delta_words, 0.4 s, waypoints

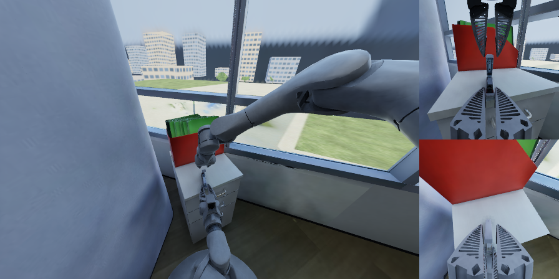R -32 522 519, -8 88 47, 98 0 18, 37. L -21 624 448, -18 20 96, 98 0 18, 26. Base. Camera 638, 0 54 84, 100 -1 0

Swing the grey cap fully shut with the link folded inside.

R left 2 up 2 away 3 open 1 L right 0 tipaway 0 close 10 B500500500
